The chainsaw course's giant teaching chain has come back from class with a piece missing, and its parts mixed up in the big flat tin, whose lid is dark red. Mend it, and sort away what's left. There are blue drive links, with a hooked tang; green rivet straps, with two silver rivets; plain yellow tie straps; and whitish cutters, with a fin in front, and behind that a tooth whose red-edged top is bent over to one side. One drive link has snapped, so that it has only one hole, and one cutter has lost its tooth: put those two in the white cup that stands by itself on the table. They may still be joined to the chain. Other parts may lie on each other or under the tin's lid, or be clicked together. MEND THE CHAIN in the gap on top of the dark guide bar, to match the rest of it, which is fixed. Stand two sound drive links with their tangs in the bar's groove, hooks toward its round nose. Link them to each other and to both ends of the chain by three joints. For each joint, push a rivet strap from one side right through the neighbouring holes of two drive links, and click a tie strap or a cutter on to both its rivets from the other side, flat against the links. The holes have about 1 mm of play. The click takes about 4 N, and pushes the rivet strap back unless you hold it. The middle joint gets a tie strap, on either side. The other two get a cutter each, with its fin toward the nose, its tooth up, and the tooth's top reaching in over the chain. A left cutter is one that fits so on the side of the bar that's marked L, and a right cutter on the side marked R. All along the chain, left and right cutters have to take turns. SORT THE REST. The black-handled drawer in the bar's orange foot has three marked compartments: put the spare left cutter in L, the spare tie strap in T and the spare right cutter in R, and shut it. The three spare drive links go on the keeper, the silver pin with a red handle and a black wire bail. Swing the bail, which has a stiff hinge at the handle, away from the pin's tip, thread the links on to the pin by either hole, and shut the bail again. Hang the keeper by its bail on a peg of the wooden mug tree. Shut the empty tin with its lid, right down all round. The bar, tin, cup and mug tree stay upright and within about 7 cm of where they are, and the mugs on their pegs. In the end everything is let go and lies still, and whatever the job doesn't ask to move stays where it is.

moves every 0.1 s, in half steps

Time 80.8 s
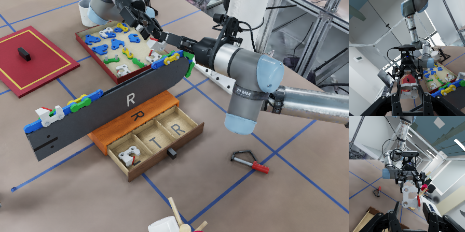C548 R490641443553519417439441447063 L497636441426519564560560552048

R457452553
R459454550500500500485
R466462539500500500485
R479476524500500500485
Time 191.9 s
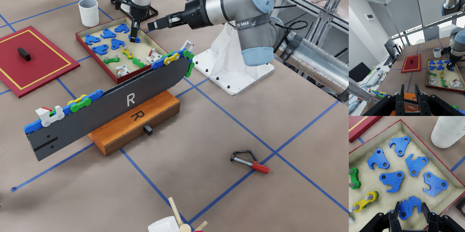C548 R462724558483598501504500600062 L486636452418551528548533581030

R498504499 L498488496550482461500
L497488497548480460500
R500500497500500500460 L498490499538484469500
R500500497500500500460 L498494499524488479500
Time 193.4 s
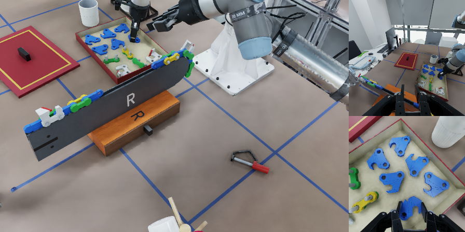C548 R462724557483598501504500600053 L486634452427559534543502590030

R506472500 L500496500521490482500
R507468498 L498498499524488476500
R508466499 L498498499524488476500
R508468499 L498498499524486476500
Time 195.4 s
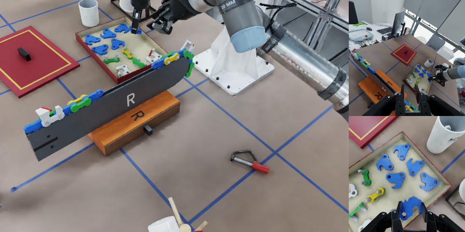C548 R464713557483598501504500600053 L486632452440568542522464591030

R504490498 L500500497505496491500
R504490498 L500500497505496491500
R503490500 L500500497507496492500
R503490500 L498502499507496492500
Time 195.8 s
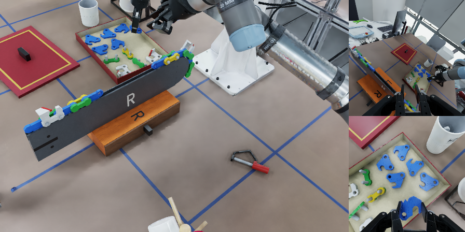C548 R464712557483598501504500600053 L486632452442570542519461590030

R503490500 L500502500507496492500
R504492498 L500502500505496494500
R504494498
R504496498
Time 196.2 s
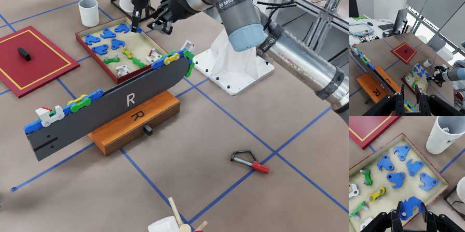C548 R464711557483598501504500600053 L486632452443570543517459590030

R503496500
R503496500
hold
hold
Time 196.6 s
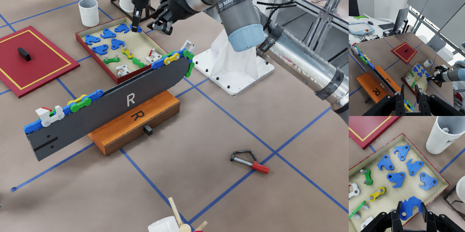C548 R464710557483598501504500600053 L486632452443570543516458589030

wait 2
R500502497
R502502491500496500490
R504500483498490499490
R507500471496482499490
R510498458491476498490
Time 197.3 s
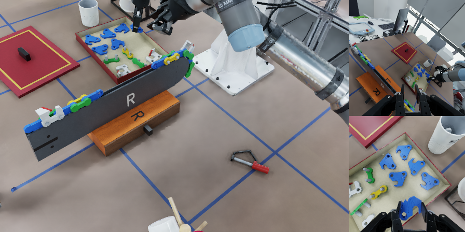C548 R465710556483599500501501600053 L486632451443570543516458589030

R513496445490468496490
R517494435487462497490
R520492422486456498490
R521488412483450498490
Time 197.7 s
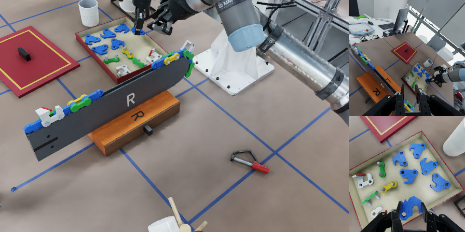C548 R467709549485599492485506599053 L486632451443570543516458589030

R523484401480444501490
R525480392479438503490
R526474385476434506490
R527468378474430509490
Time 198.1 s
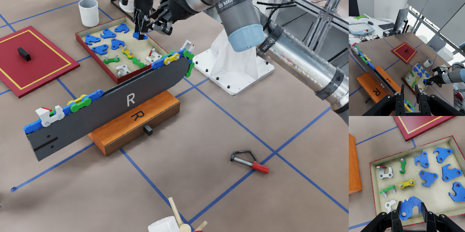C548 R470707536488597480461513591053 L486632451443570543516458589030

R527462372471426512490
R528456368468424515490
R528448365467422519490
R527442362465422525490
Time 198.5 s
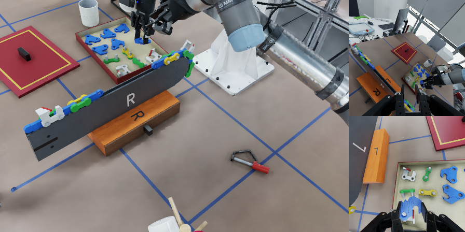C548 R474702521491593465434521572053 L486632451443570543516458589030

R526434361464422529490
R523428361461424532490
R520422361460424537490
R519416363460426540490
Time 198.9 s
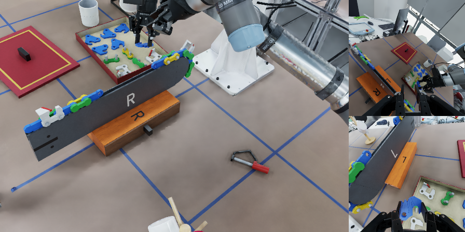C548 R477693504494585448412520543053 L486632451443570543516458589030

R516410366461428545490
R515404370459432550490
R514400374460436552490
R512398380458440554490
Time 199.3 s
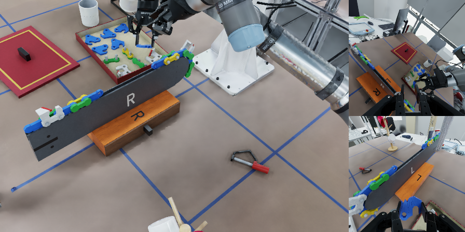C548 R479682488496574433401507513053 L486632451443570543516458589030

R509396386459444557490
R505394393459448557490
R503394399460452558490
R502394406463456558490
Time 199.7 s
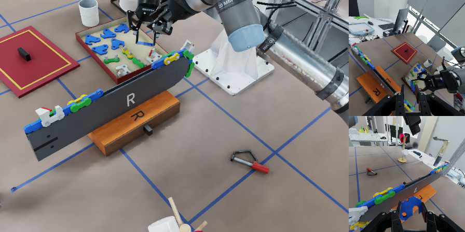C548 R481671477497563422401487493053 L486632451443570543516458589030

R500396415463462558490
R499400422466466558490
R498404429468470555490
R497408436471474552490
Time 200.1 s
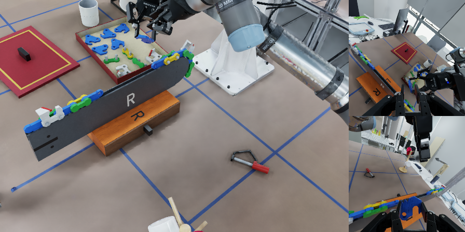C548 R481659467497549413409462482053 L486632451443570543516458589030

R496414444472478547490
R495422451475482544490
R494430458476486540490
R495438464480488535490
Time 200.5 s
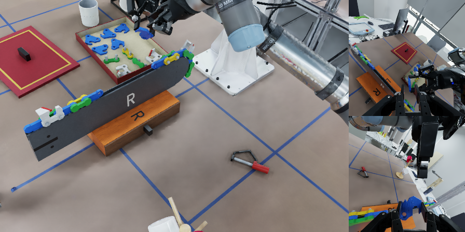C548 R481649460496539408421443479053 L486632451443570543516458589030

R494448471482490530490
R494460476487492524490
R496472483491496516490
R496482489494498510490
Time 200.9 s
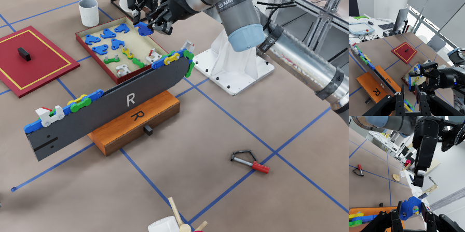C548 R480643457496532405429432480053 L486632451443570543516458589030

R497490492498498506490
R497494495
R498498496
hold
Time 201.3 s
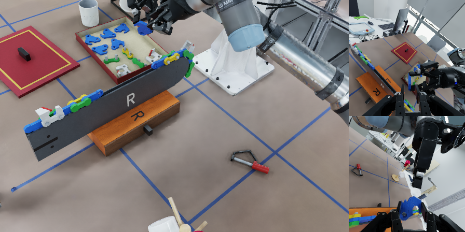C548 R480642456496531405430431481053 L486632451443570543516458589030

hold
hold
hold
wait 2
L496506505499500502490
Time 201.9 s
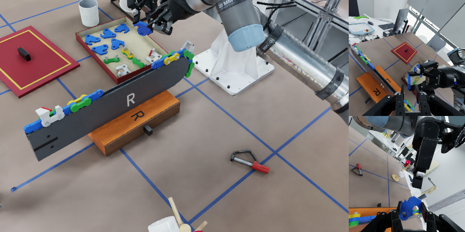C548 R480642456496531405431431480053 L486632452443570543516458589030

L495512509499502502490
L494516510499502502490
L492518512
L489516512
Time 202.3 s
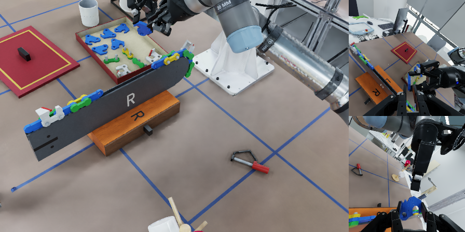C548 R480642456496531405431431480053 L485634452443570543517459590020

L488514511
L488514511
L489512509
L489510509
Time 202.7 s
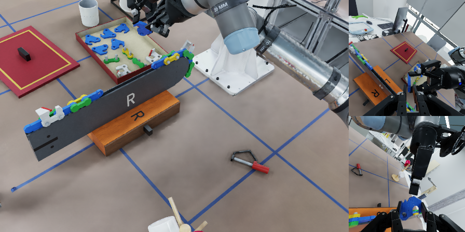C548 R480642456496531405431431480053 L484636454443570543517459589020

L491510508
L492508506
L492506506
L492506506
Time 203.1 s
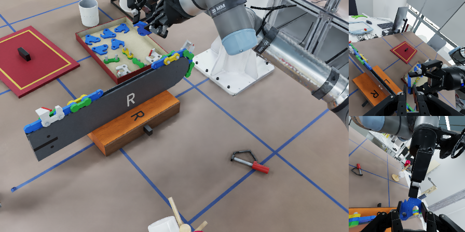C548 R480642456496531405431431480053 L483637454443570543517459589020

L493504505
L493504505
L493504505
L493504505
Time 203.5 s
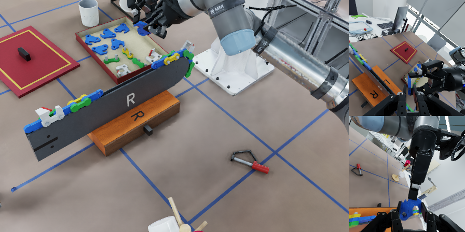C548 R480642456496531405431431480053 L483638455443570543517459589020

L493504505
L493504505
L493504505
L493504505
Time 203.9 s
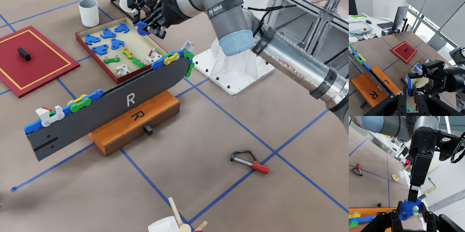C548 R480642456496531405431431480053 L482638455443570543517459589020

L493504505
L493504505
L495504503
L495502503
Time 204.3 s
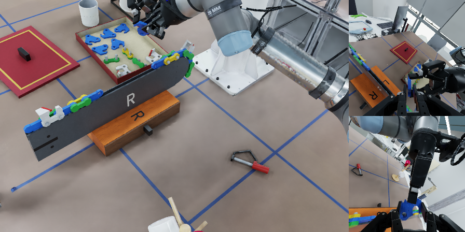C548 R480642456496531405431431480053 L481639456443570543517459589020

L496502502
L497500500500500500480
L497498500500500500480
L497498500500500500480
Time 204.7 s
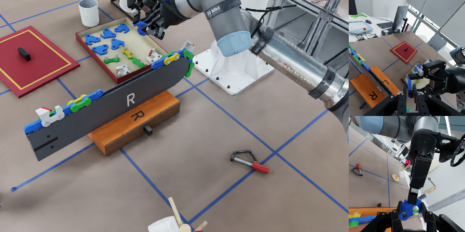C548 R480642456496531405431431480053 L481639456443570543517459589014

hold
L500498500500500500491
L500498500500500500492
L500498500500500500492
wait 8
R500498500500500500514
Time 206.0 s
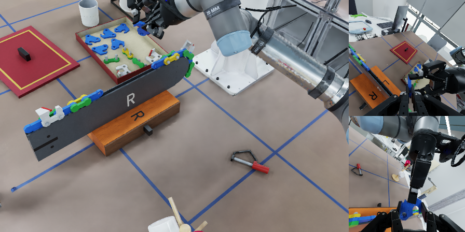C548 R480642456496531405431431480053 L481639456443570543517459590008

R500498500500500500511
R500498500500500500511
R500498500500500500511
R500500500500500500511
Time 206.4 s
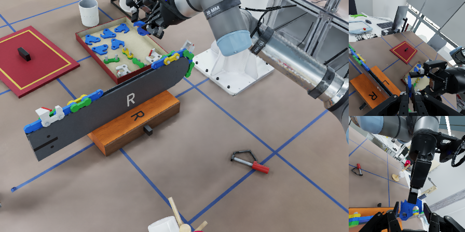C548 R480642456496531405431431480065 L481639456443570543517459589008

hold
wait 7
R501496508
R500494518
R500490527
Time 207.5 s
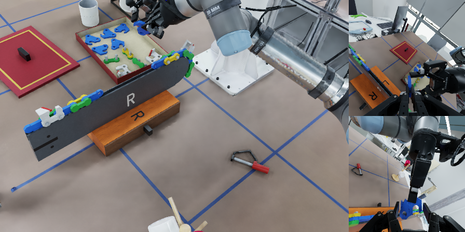C548 R480641457496531405431431480064 L481639456443570543517459589008

R502488531
R502488534
R503488537
R500488537496496505500 L500502500507496498492
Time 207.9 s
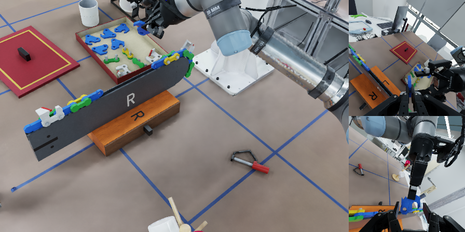C548 R480640461496531405431431480064 L481639456443570543517459589008

R500488537492490509500 L498502499514492496492
R497488534491488513500 L500502497521488494492
R495488533490486515500 L500502497524486494492
R495490530490484515466 L500502497525486493492
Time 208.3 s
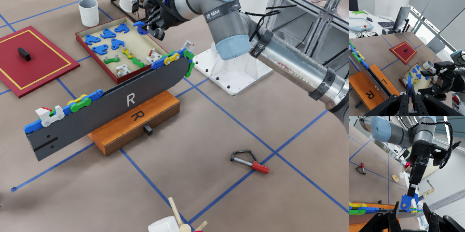C548 R479639465499527404435427480064 L481639456443568546513452587008

R496492529490486515466 L500502497522488493492
R495494524491486513466 L500502497522488493492
R494496522491488513490 L500502497519490493492
R494496519492488512476 L500502497518490495492
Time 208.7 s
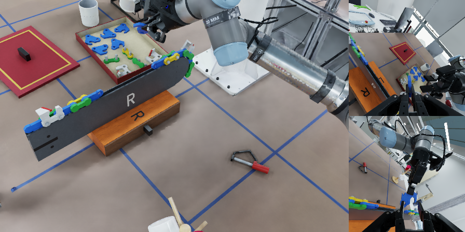C548 R479638468503524403440422479035 L481639456442565549507444583008

R496496517494490510491 L498502499515492495492
R496496517495492509500 L498500499514492496492
R497498513496494507500 L500502497524486494492
R498498509499496504500 L500502497535482491492
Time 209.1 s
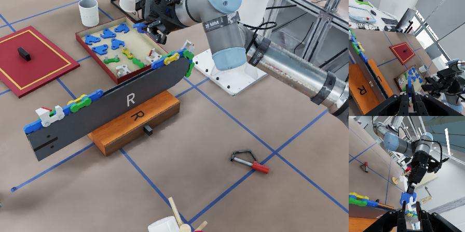C548 R478637470505521402444420479030 L481639456442563551502438578008

R499500504 L498502496544478486492
L500502494550474482492
L500502494555474479492
L500502494557476478492
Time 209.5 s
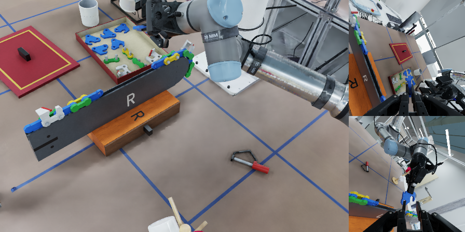C548 R478637470506521403445419479030 L481639455440556557490424564008

L500502494558476476492
L500502494558478476492
L500502494556480475492
L500502494558480473492
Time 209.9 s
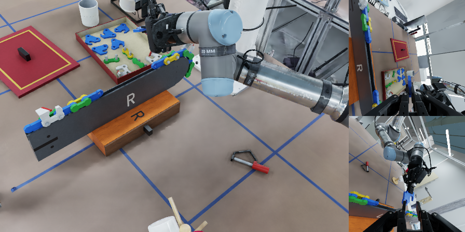C548 R478637471506522403445419479030 L481640454439547564477413543008

L501500496558482473492
L501500496558482473492
L501500496558484471492
L500500494558486471492
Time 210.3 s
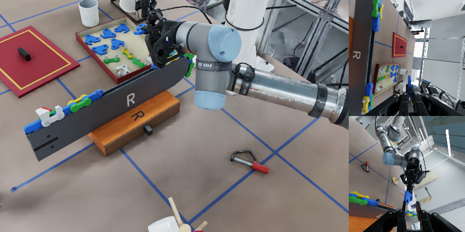C548 R478637471506522403445419479030 L481640454439538569464409518008

L500500494558488471492
L500500494559488469492
L500500494559490469492
L500500494559490469492
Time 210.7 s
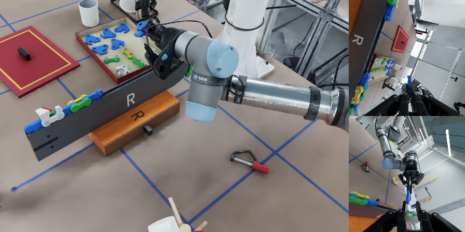C548 R478637471506522403445419479030 L481640453440528574452413494008

L498500496544492477492
L500500497530494484492
L500500500518498492492
L500500503510498495492
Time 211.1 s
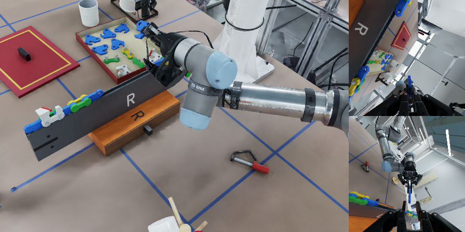C548 R478637471506522403445419479030 L481640452439522576446419480008

hold
hold
hold
hold
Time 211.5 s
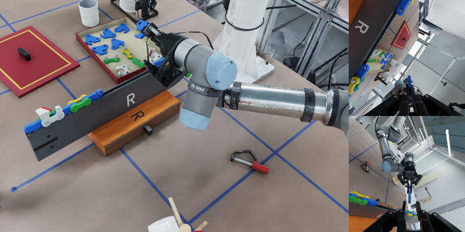C548 R478637471506522403445419479030 L481640453439521577445419478008

hold
hold
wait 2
R498504493498500499490
R498508487500500497490
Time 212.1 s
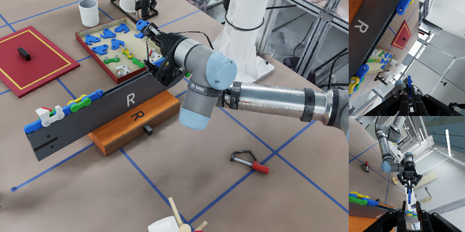C548 R478637470506521403445419479030 L481640453439521577445419479008

R497512482500502497490
R497512479
R498510477
R498510477
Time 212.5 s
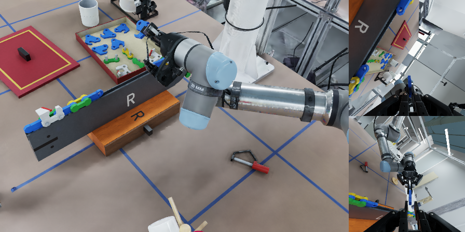C548 R478638468506521402444420479020 L481640453439521577445419479008

R497508479
R499508480
R497506482
R499506483
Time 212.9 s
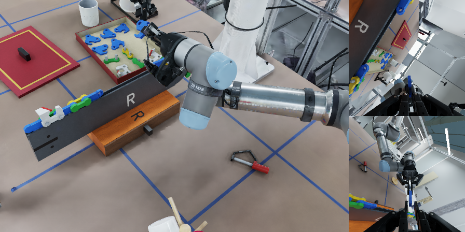C548 R478639466506521402444420479020 L481640453439521577445419479008

R498506485
R499506486
R498504487
R499504489
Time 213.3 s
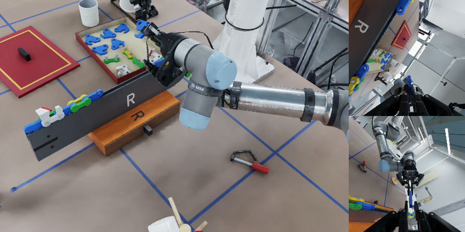C548 R478640464506521402444420479020 L481640453439521577445419479008

R498504490
R498504490
R498504490
R499502492
